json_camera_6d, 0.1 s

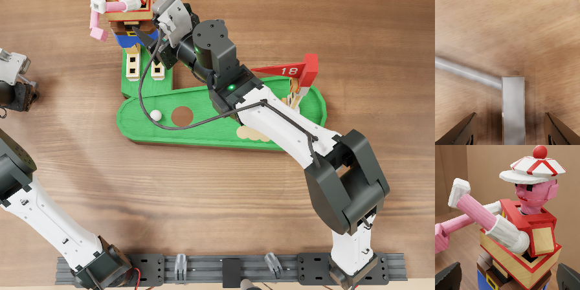R -131 -245 724, -73 -62 27, 67 -73 13, 70. L -500 -136 974, 10 -15 98, 96 26 -6, 50. Camera 907, -1 -28 -96
{"right": {"position": [-0.131, -0.245, 0.724], "rotation": [-0.119, -0.278, -0.953, 0.668, -0.732, 0.130], "gripper": 0.070}, "left": {"position": [-0.500, -0.136, 0.974], "rotation": [0.248, -0.954, -0.167, 0.963, 0.261, -0.061], "gripper": 0.050}}

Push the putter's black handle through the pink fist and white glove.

{"right": {"position": [-0.131, -0.245, 0.724], "rotation": [-0.119, -0.279, -0.953, 0.669, -0.732, 0.131], "gripper": 0.070}, "left": {"position": [-0.500, -0.140, 0.972], "rotation": [0.236, -0.957, -0.169, 0.966, 0.250, -0.068], "gripper": 0.049}}
